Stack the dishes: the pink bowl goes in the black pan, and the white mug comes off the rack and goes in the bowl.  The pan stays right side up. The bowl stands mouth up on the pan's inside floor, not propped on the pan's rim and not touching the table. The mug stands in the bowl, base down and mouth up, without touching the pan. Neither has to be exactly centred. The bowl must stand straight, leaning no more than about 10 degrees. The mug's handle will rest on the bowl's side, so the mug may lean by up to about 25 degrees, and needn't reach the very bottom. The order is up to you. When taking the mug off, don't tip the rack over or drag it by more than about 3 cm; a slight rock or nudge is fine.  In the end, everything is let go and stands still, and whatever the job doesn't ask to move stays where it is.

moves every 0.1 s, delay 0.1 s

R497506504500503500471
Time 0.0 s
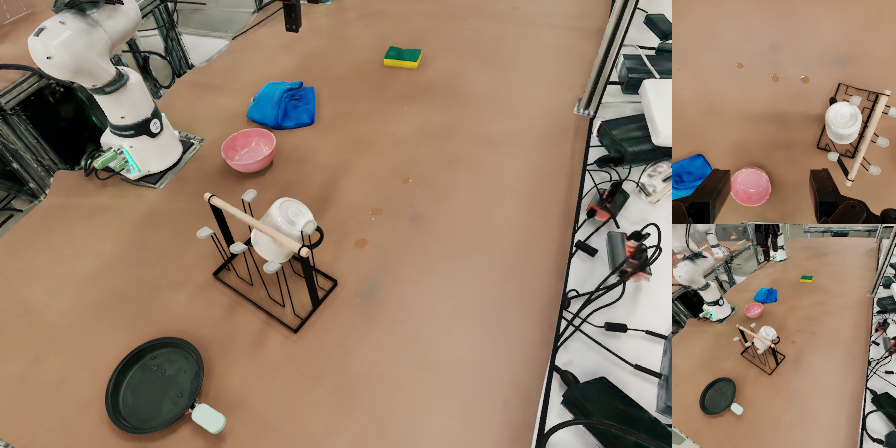C549 R480579419493600503468501405063e377519467

R495512508499505501471
R490522515498510501473
R486530522497514501481
R482534526496516500488
R478535528495517500495
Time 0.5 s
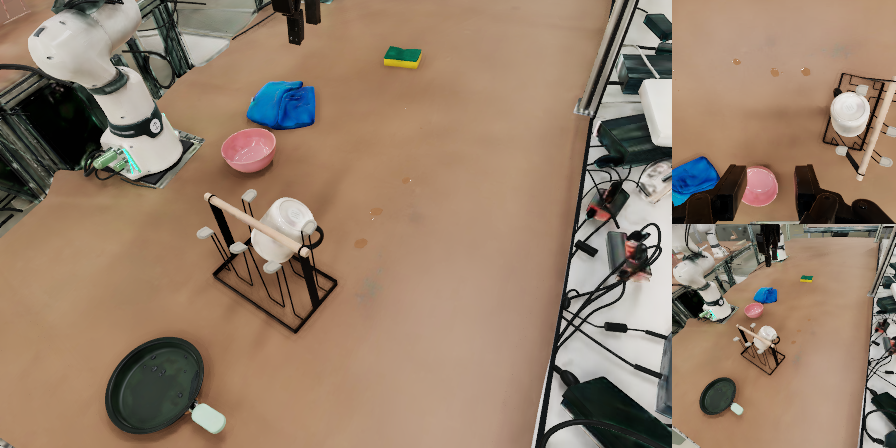C549 R478588424490599504458500409035e375518468

R476535527494518500500
R475535526493518500500
R475535526493518500500
R475536525493518500500
R475536525494518500500
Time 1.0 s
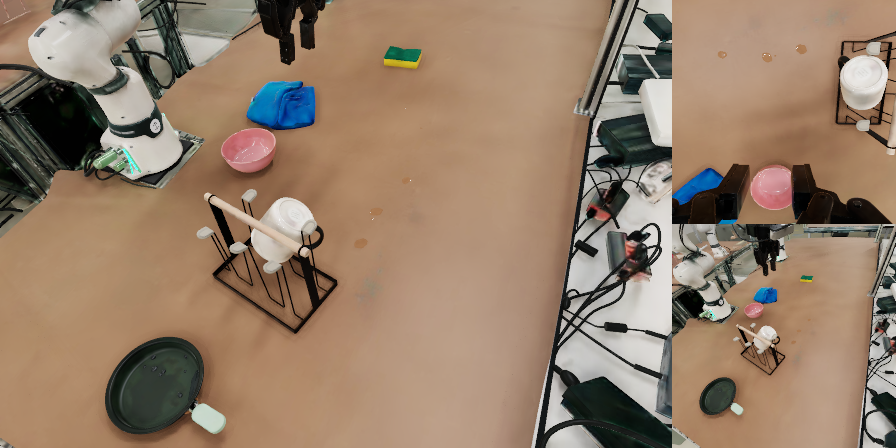C549 R472600433488599502441495419034e368517472

R476536524494518500500
R476536524494519500500
R477535524494518500500
R478535524494518500500
R478535524493518500500
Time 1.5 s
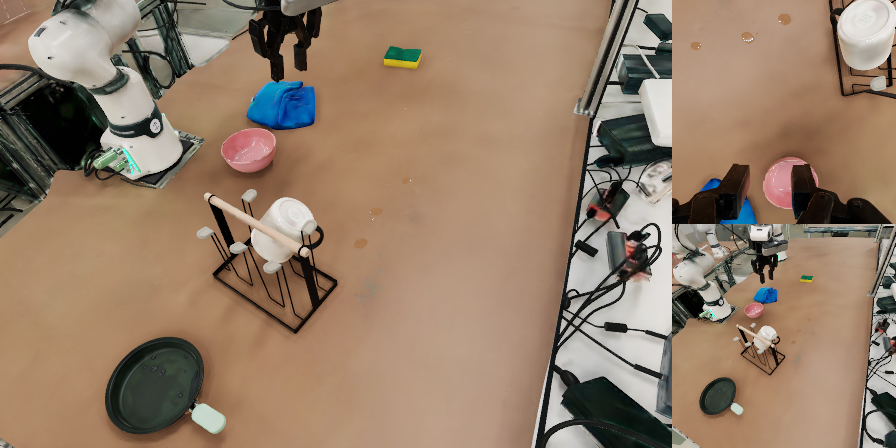C549 R465615442485599501426489434034e363517476

R479535524494518500500
R479535524494518499500
R479535524494518499500
R479535525494519499500
R479535526495519500500
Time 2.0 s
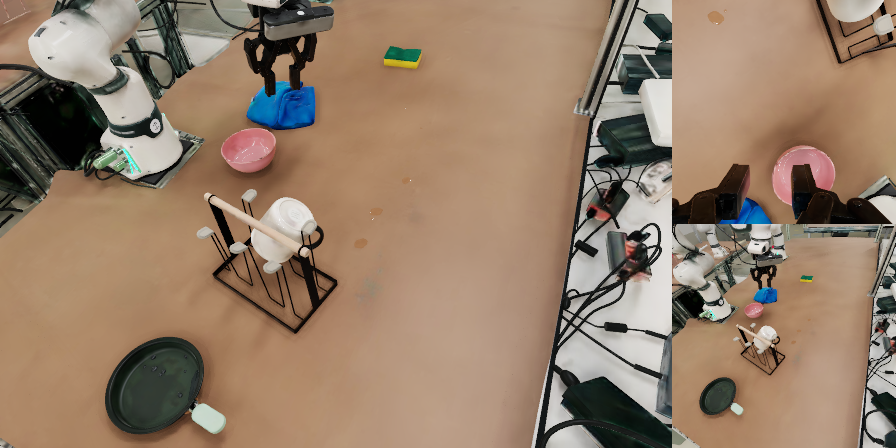C549 R458629451482598499414484452034e360517478

R479535527495519500500
R480535527496519499500
R482536526496518499500
R482537524497517499500
R484536522497516499500
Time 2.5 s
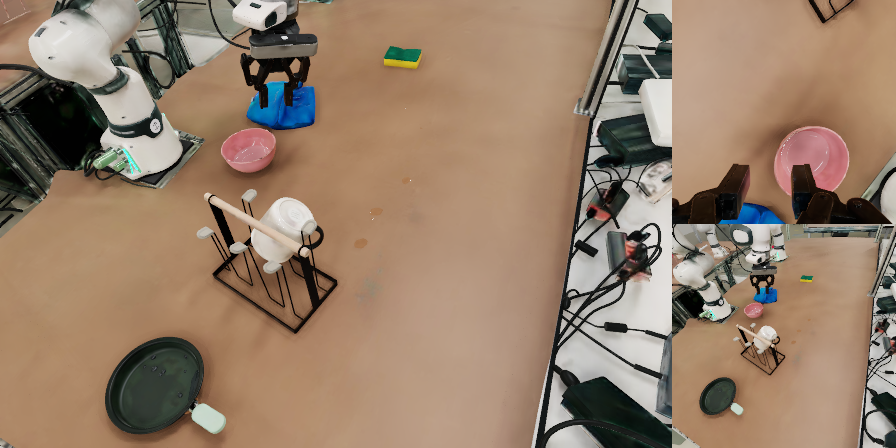C549 R451643460480598497406480472034e360517480

R488528517498512499500
R492526513499509499500
R495523510499507499500
R496523508500506499500
R497521507500505499500
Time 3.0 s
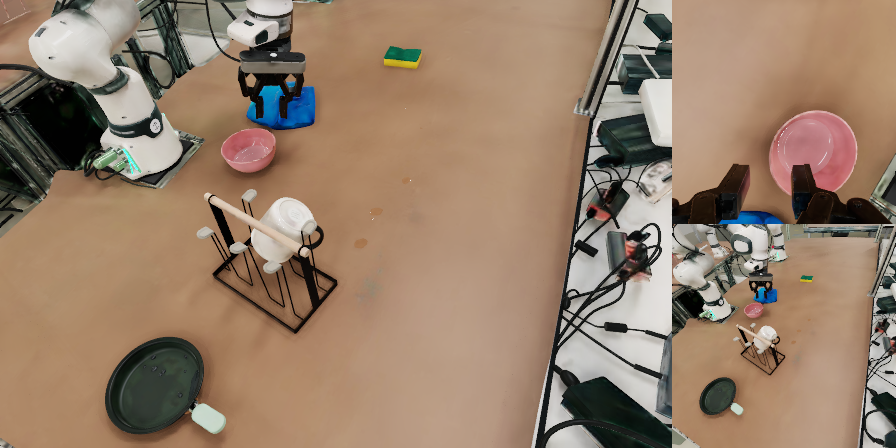C549 R446653465479598497404479484034e362517481

R498518507500504499500
R499515506500504499500
R499513506500504499500
R499512505500503500500
R499512505500503500500
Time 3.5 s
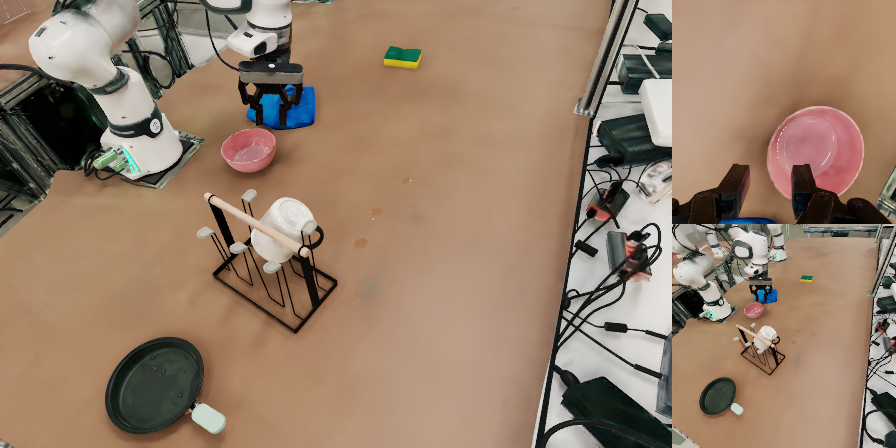C549 R444659466479598497403479487034e364517480

R500512505499503499500
R501510504499503499500
R501507503
R501504501
R502503501
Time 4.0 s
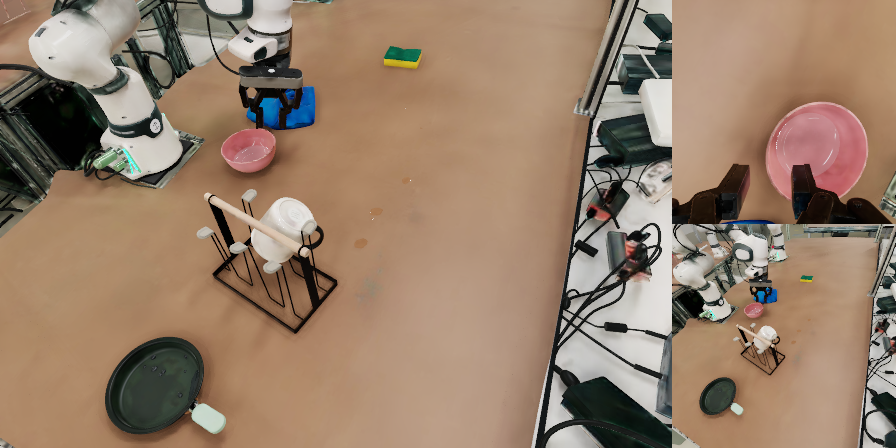C549 R444662467479598498403479488034e366517479

R502502501
R502502501
R502502501
R502502501
R502502501
R501502500
R500502500
hold
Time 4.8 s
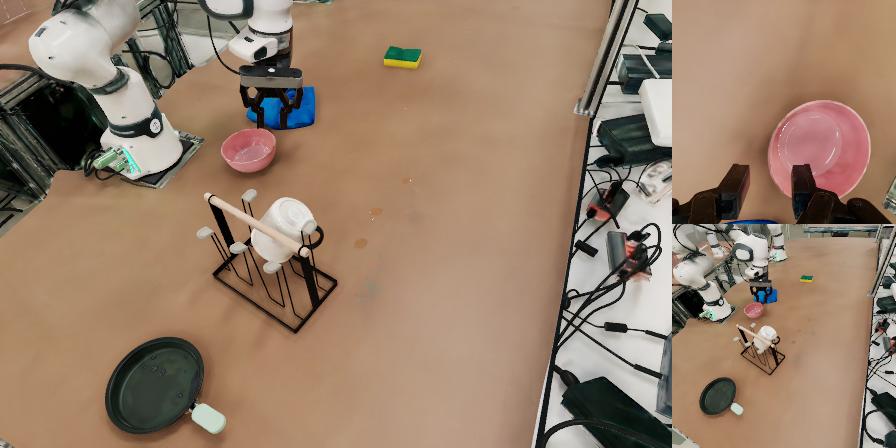C549 R444662467479598497403479489034e366517479

hold
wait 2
R500507500
R500513501
R497526501
R495538500
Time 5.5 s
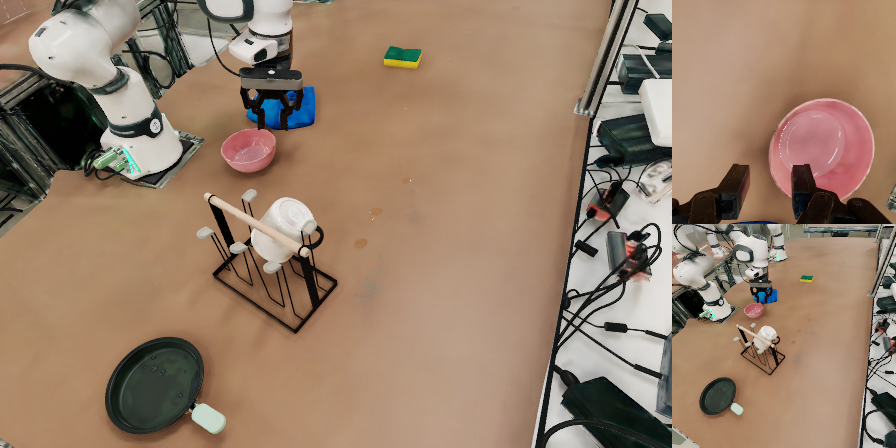C549 R444664468480598497403480490034e368517479

R493540499
R493539499
R496526499501500501466
R499514498501500501466
R501504498500500500468
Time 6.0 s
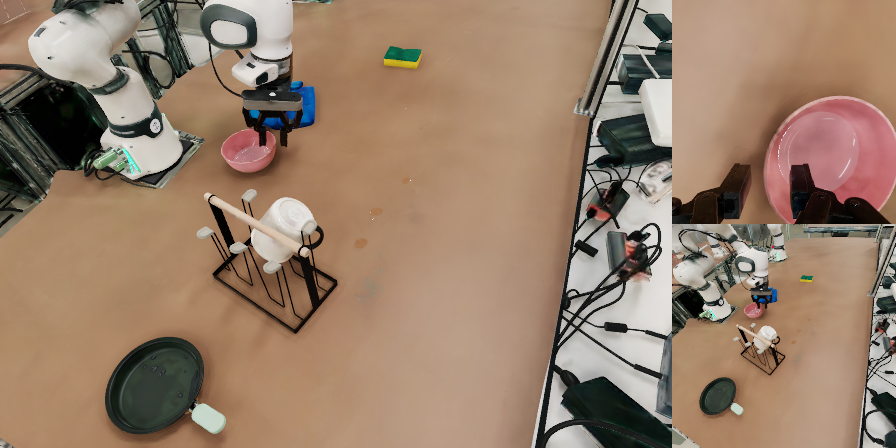C549 R442677469480598498403479489028e378519475

R502500497499500500476
R503498496499500500483
R502498496499500500491
R502498496
R502498496
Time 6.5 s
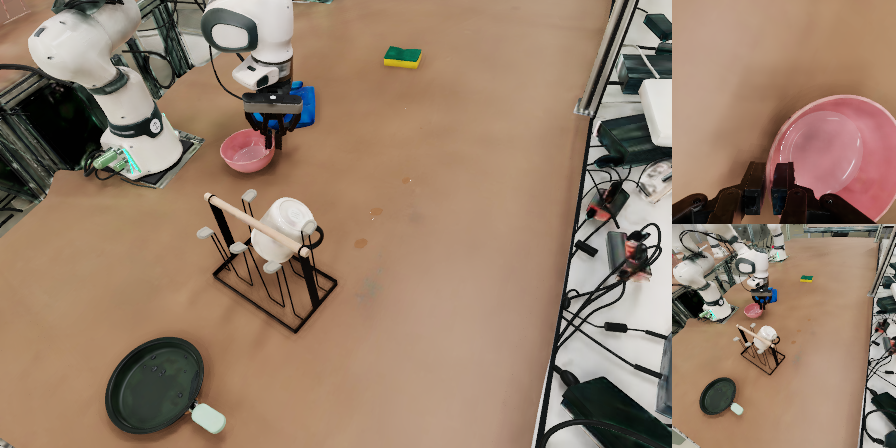C549 R442677469479598498403479489005e379519475

R502498496
R502498496
R502498497
R502498497
R502498497
R501482494500499500496
R501466491500498500496
R498445481500494500496
R494428471500491500496
R490419460500488500496
R490436468501491500496
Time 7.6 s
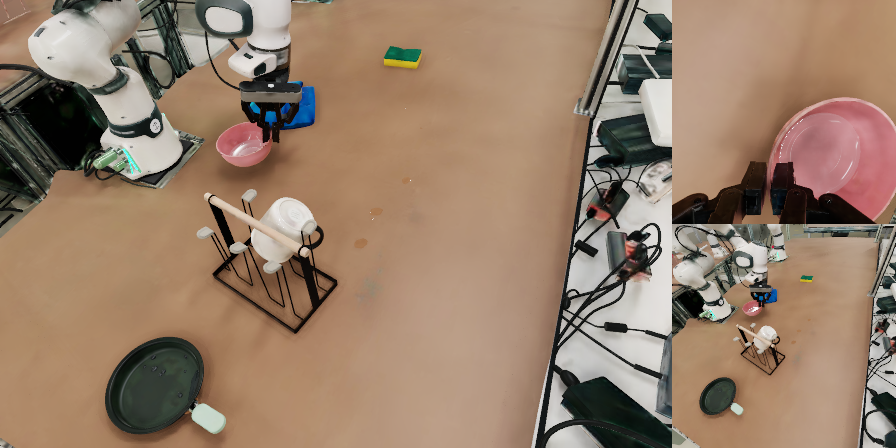C549 R442667464479598496403479486004e370518478

R487438466501490500496
R484441462502487501496
R482437453502485501496
R481435442502484501496
R480436437501483501496
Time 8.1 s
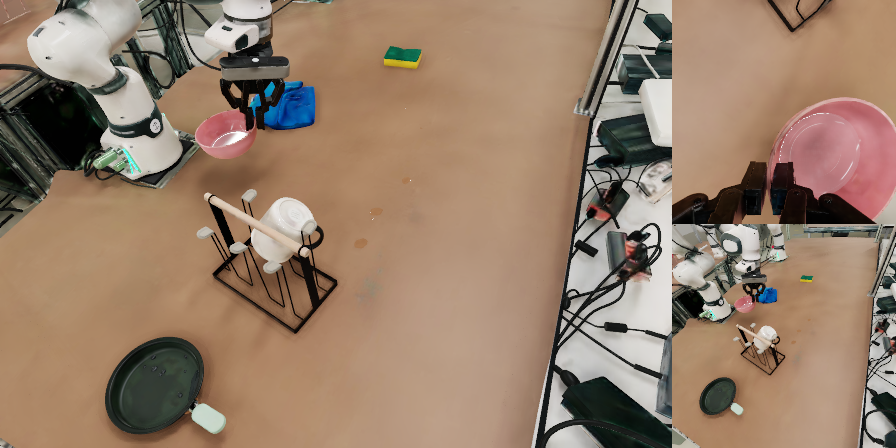C549 R439647449481598493406480474004e352518483

R481446442501484502496
R482456449502485502496
R483463456502486502496
R484469457502487502496
R484472456502487502497
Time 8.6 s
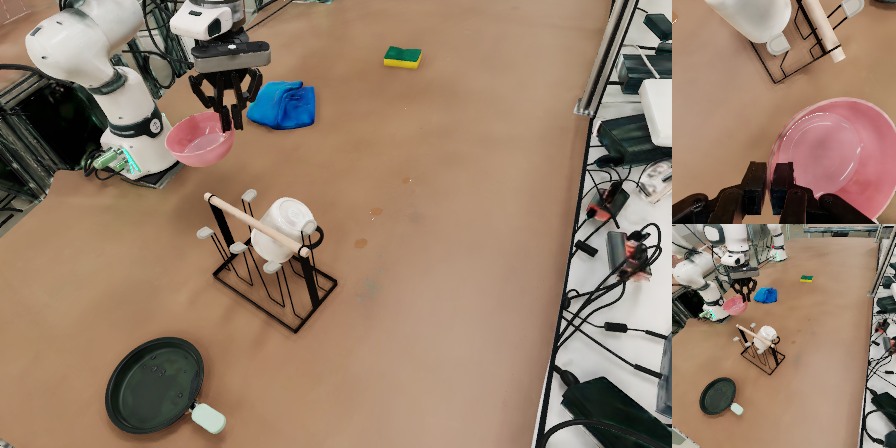C549 R434632428483598489411480459004e344519485

R483473455502488502497
R483476454502488503497
R483479453502488503497
R484482452502488503497
R485486451502488503497
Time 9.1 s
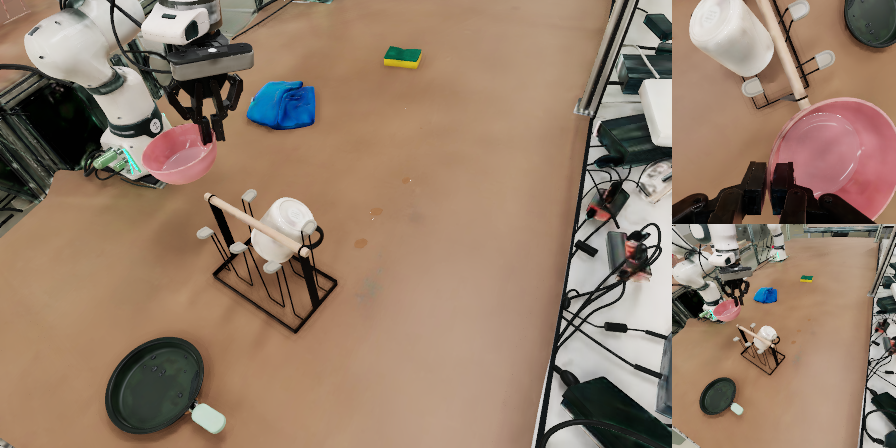C549 R429625412485598487416480449004e344519484

R486490449502488503497
R488492448501488502497
R489496447501488502497
R490499446501487501497
R490501446501487501497
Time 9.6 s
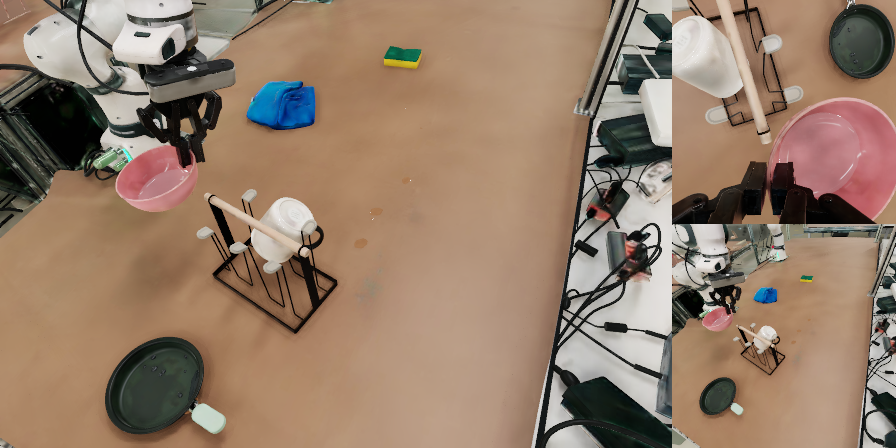C549 R424624395485598486423479439004e347518480

R490504445501487501497
R489507445501488501497
R490509446500488502497
R490512446500488502497
R490515447500487502497
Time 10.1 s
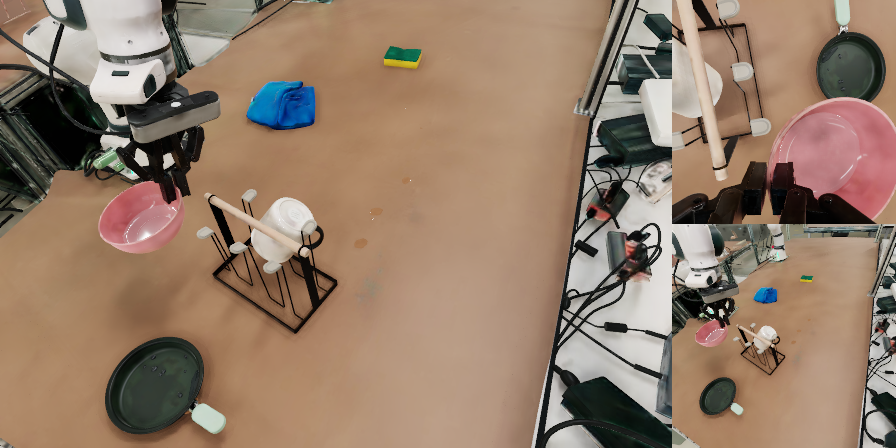C549 R420628379487598485431480431004e353517473

R490516447500487502497
R489519448500487502497
R490522449500488501497
R491524451501488501497
R492526453501488501497
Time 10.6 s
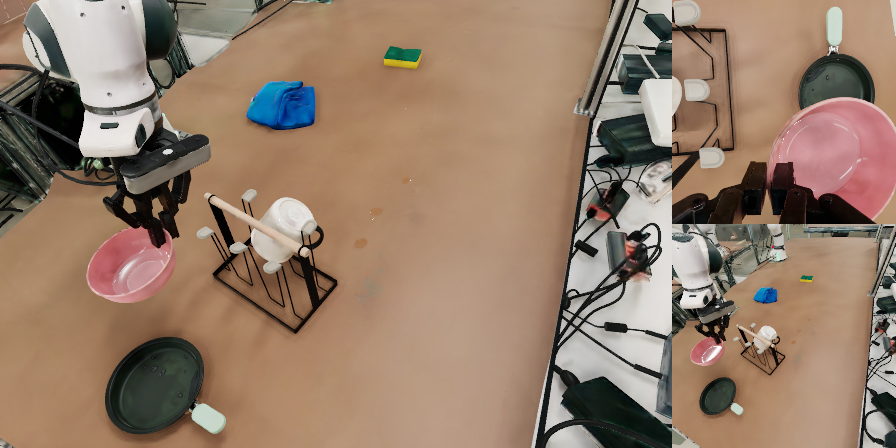C549 R416637363488598483441479422004e362518464

R493527453501488500497
R494528454500489500497
R494529455500489500497
R493530455500489501497
R494528457500490501497
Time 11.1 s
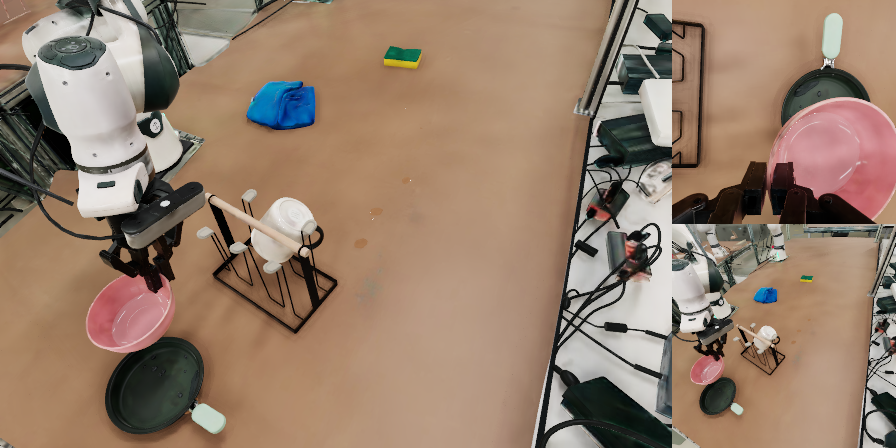C549 R413649350490598482450480416004e373521453

R496520465500492501497
R497517470500493500497
R499514474500494500497
R500512477499495499497
R501511479499495499497
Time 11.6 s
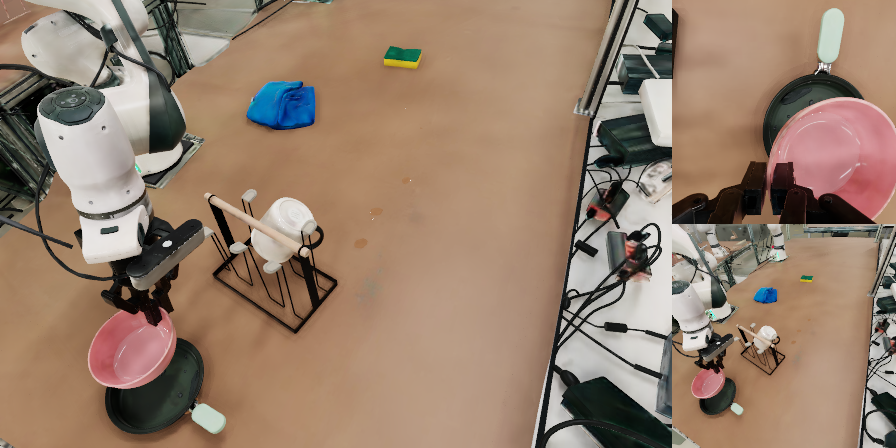C549 R410659342490598482456480413004e381525445

R501508482499495499497
R501506484500496499497
R502504484500496499497
R502502484499496499497
R502502484499496499497
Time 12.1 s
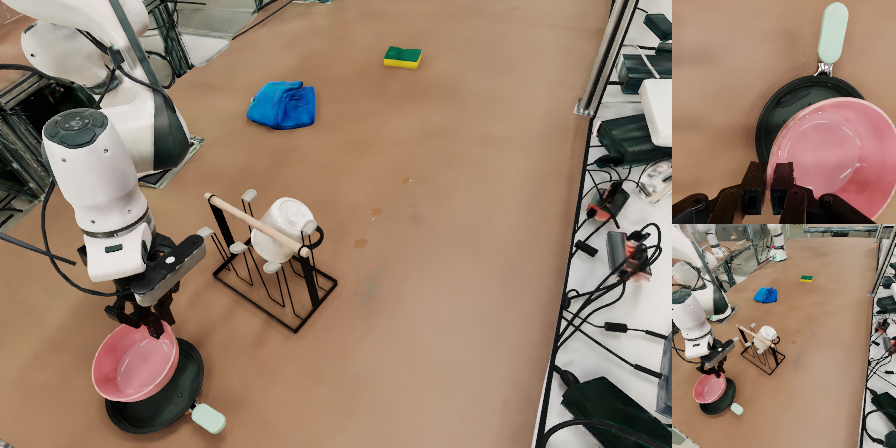C549 R410665339490598482458480412004e384528441

R502502485499496499497
R502500486499497499497
R502497487499497499497
R502495489499497499497
R503493489500497499497
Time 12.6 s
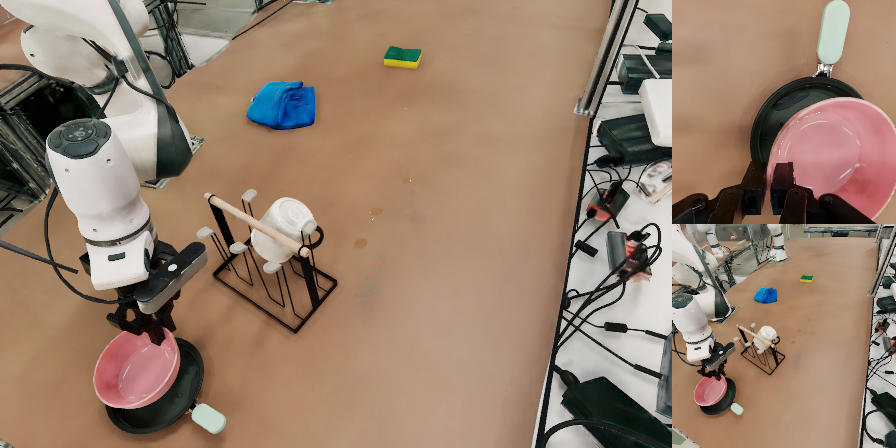C549 R410667338490598482459479411004e386529439

R503493490500497499497
R503493490500497499497
R502493491
R502494491
R502493491
R502493491
R502493491
R501494491
R501494491
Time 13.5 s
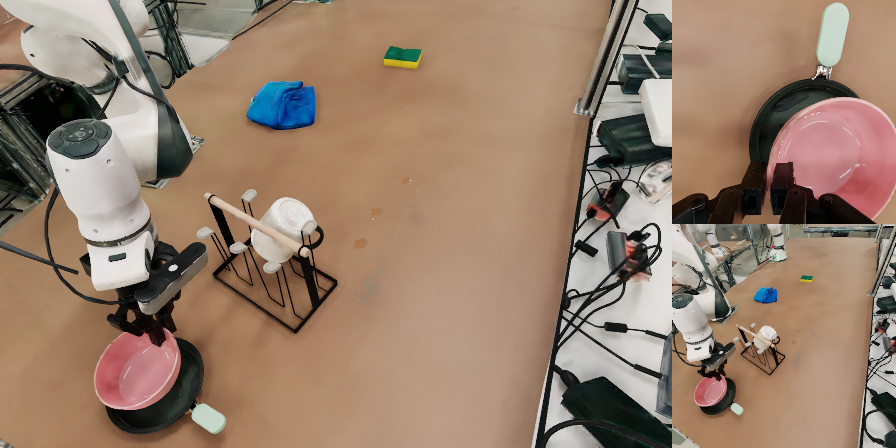C549 R410667337491598481460479411004e386529439

R501494493
R501496494
R501496495
R501496496
R501496496
R501496496
R501496496
R501496496
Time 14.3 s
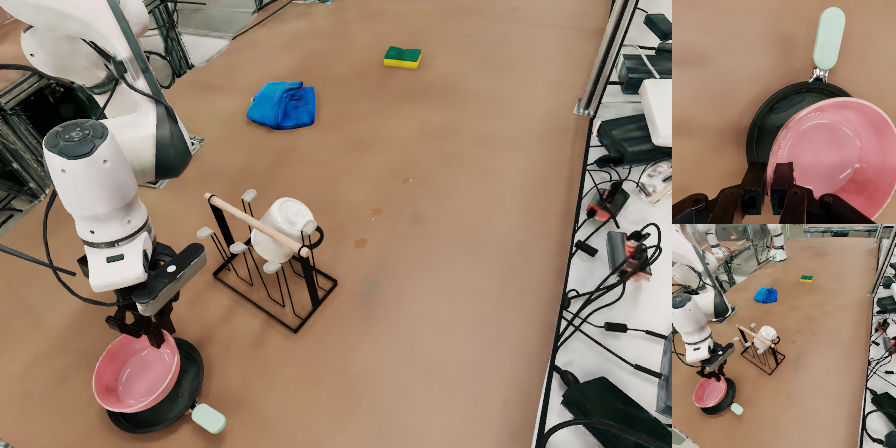C549 R410666336491598481460479411004e386530439

R501496496
R500498498
hold
hold
hold
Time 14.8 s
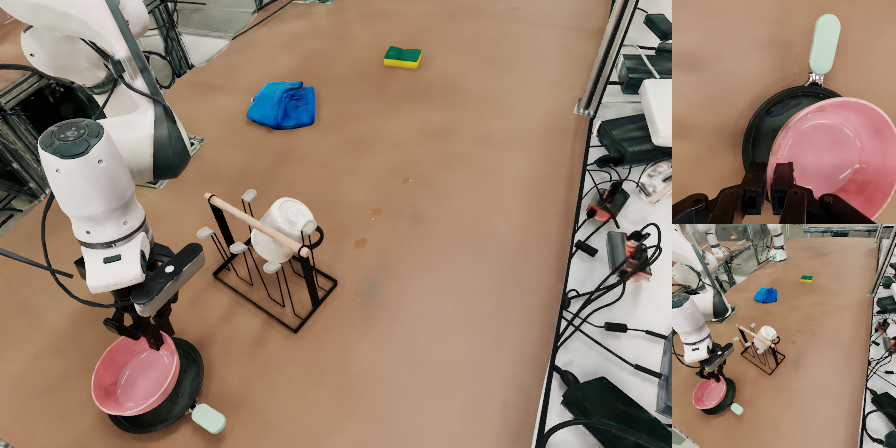C549 R410665335492598480461479410004e386530439

hold
hold
hold
hold
hold
hold
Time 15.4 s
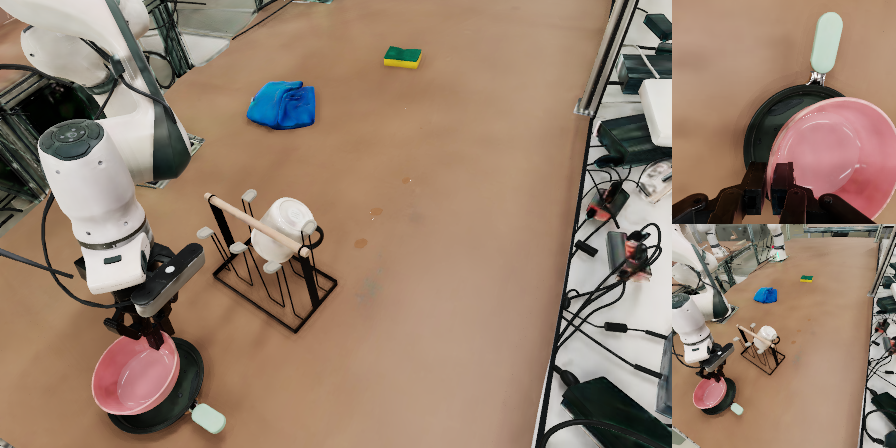C549 R410666335492598481461480410004e386530438

R500508502
R500516504
R499524504
R499529503
R500527500
R500523499497500499497
R500515498497500499514
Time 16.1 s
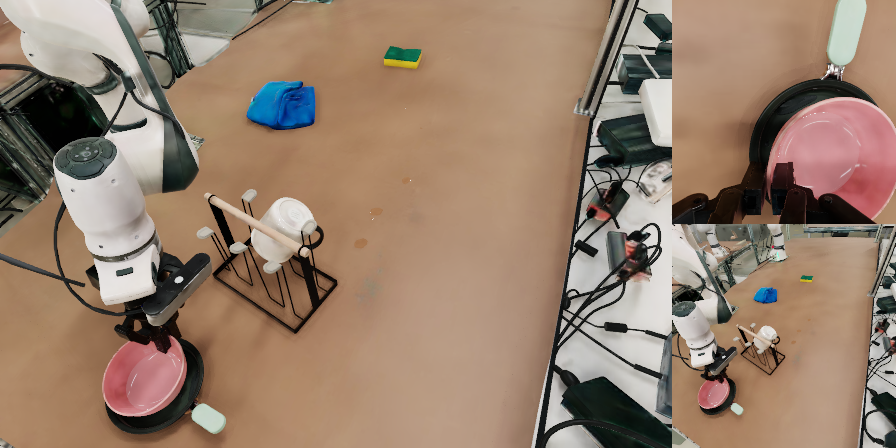C549 R410674337491598484461481410004e388532436

R500508498497500498513
R500504499498500499511
R500502499
R501483501
R502466502
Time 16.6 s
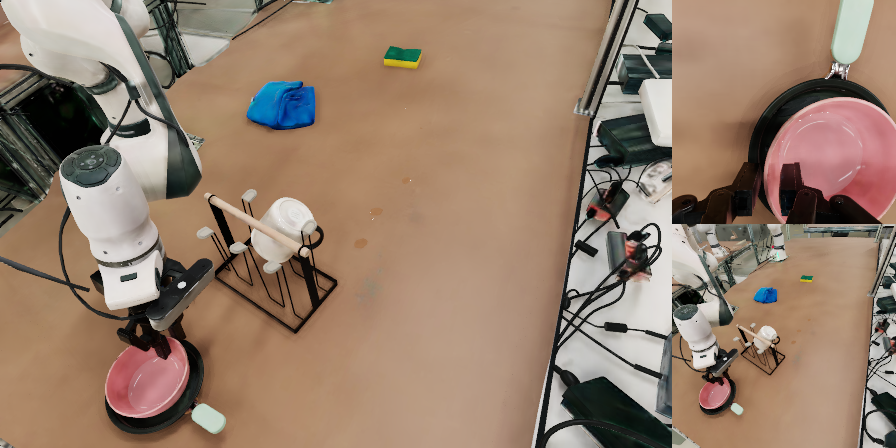C549 R410676337491598483461481410016e389533435

R514446501500498503500
R525431502502496507500
R542429499503496511514
R552434495503496512514
R557444492503497514512
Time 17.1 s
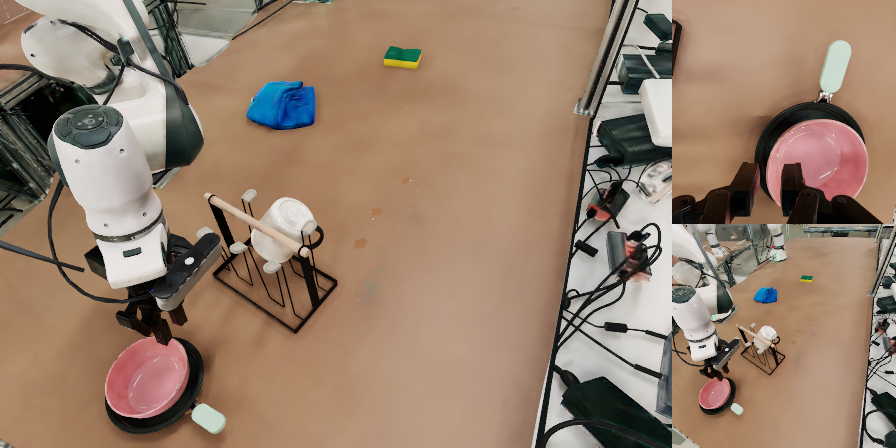C549 R419657336487598486467482407022e388530440

R559453489503497515505
R553465488503498515512
R547475488502498514512
R541482489501499514511
R539486493500499513500
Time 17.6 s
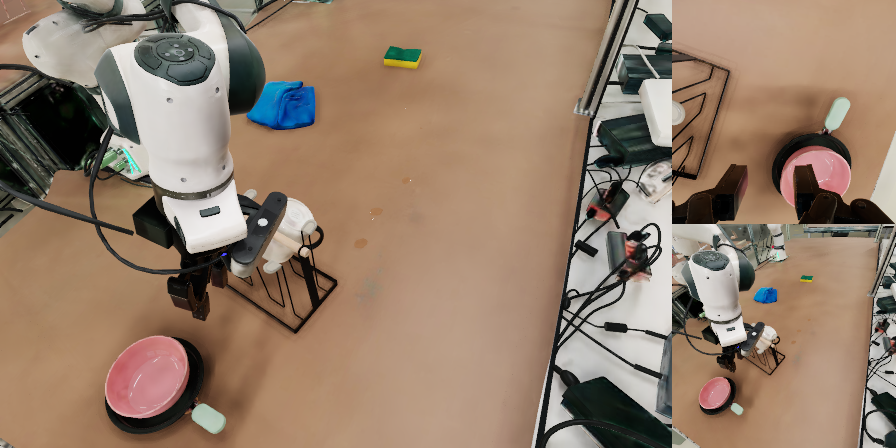C549 R441639337476597492477486404040e396534439

R539486497499499513500
R541486500499499513500
R541487505499499512500
R541490509498500512500
R540492511498500512500
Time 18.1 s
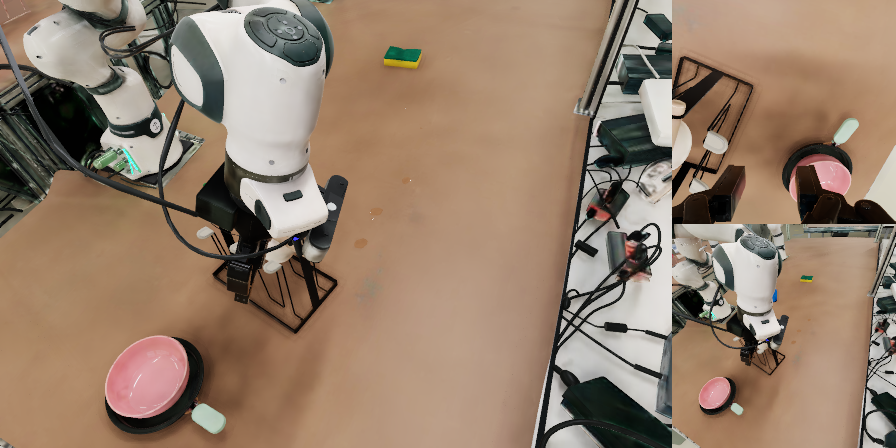C549 R457634341466594496484490402042e407544436

R538497515498500512500
R536500518497499512500
R535503520497499512500
R531506523497499512500
R527509526497499512500
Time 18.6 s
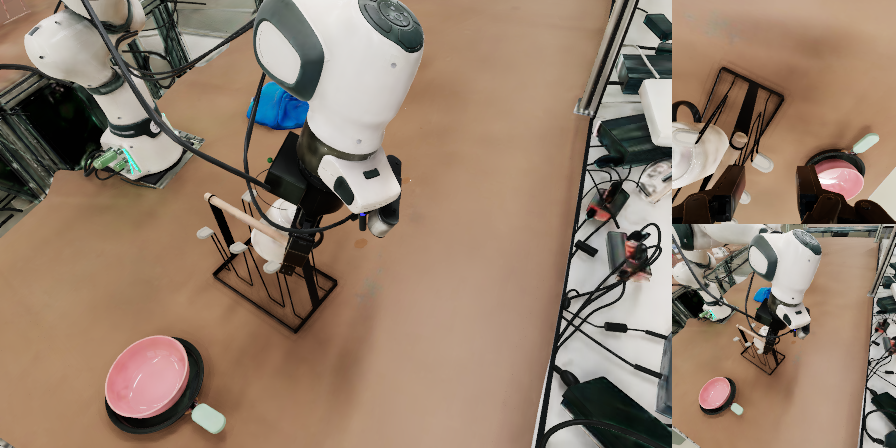C549 R472634353455589500491495401042e418556435

R524511526496499512500
R520514528496499511500
R518516529495499511500
R515517530495499510500
R511519531495499511500
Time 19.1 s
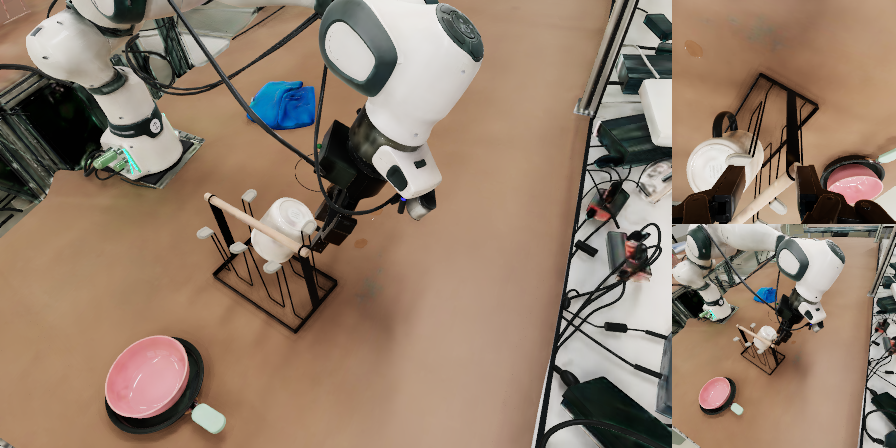C549 R479641368446584501496499400042e425565437

R508521531496498511500
R506521528496498510500
R504515518495499508500
R500515510494500507500
R496514505494501506500
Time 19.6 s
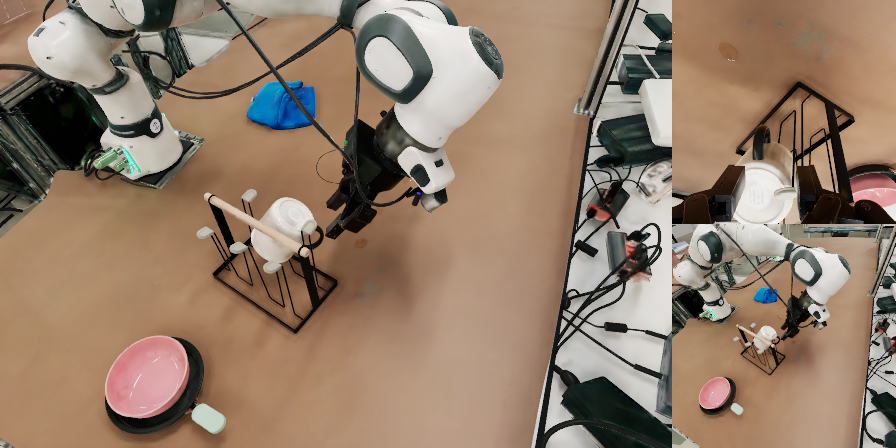C549 R482649380438579501501503400042e429570441

R494513503494501506500
R493512503494501506500
R494511503493500505500
R494508503493500505500
R495507502493500504500
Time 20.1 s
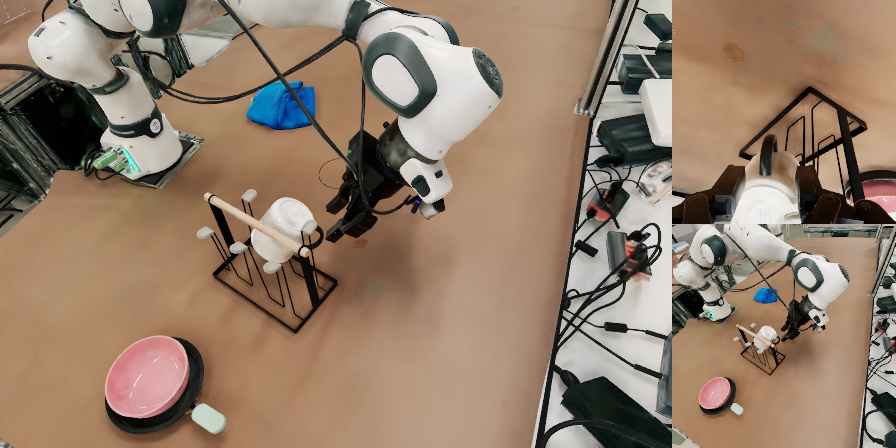C549 R480655382435576502502504400042e431572441

R496507501493500504500
R496508500493500504500
R496508500492500503500
R497506498492501503500
R498503497492501502500
